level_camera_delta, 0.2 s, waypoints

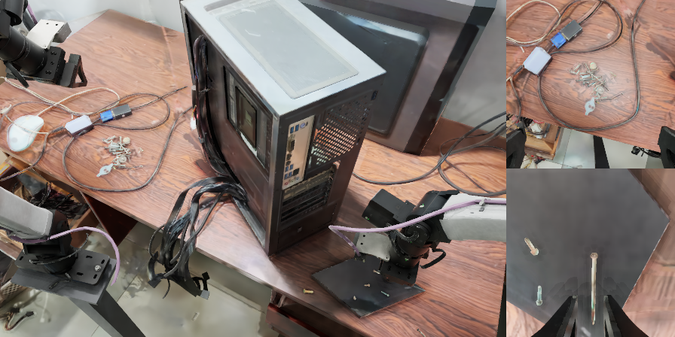R 298 789 321, 0 100 -1, 41 1 91, 17. L -403 512 636, 12 87 48, 97 -1 -23, 90. Camera 827, 0 79 61, 100 0 0

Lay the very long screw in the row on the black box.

R502504500500500500499 L500500500
